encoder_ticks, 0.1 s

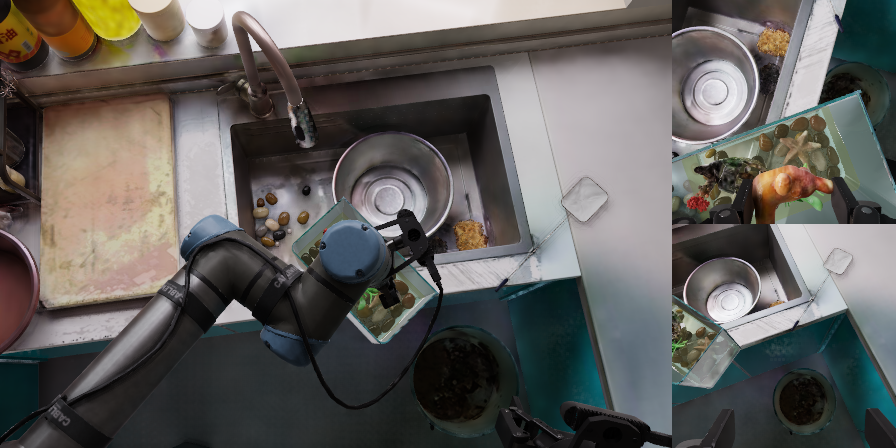R joints -73 -55 -111 -78 83 15, 377 -367 414, 48 0 -88, -1 -100 0, 88. L joints -115 -110 -82 -68 85 27, 547 -120 244, 14 -18 -97, -79 -61 0, 58. Camera 362 -83 1216, 24 5 -97, 21 -98 0
1214,1424,787,1160,2995,2220,88,745,802,1114,1278,3017,2357,58

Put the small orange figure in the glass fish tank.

1214,1424,787,1160,2995,2220,88,733,798,1119,1279,3025,2338,17
